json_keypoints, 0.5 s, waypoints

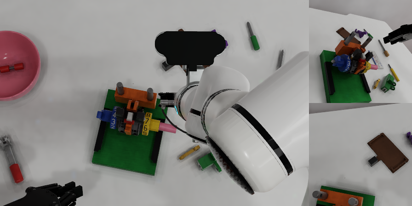R 384 -64 152, 36 4 -93, -6 -100 -7, 36. L 233 134 172, 36 -77 -53, -48 -64 60, 15. Camera 102 9 1035, 30 -3 -95, -9 -100 0
{"right": {"points": [341.0, -68.4, 264.2, 385.9, -35.9, 154.2, 382.3, -91.4, 150.4]}, "left": {"points": [189.1, 226.1, 235.4, 224.4, 122.9, 182.4, 241.4, 145.7, 161.1]}}

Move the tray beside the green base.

{"right": {"points": [345.5, -164.7, 196.9, 401.5, -107.1, 103.7, 420.7, -157.7, 99.8]}, "left": {"points": [189.1, 226.1, 235.3, 224.7, 123.2, 181.9, 241.0, 145.2, 161.4]}}
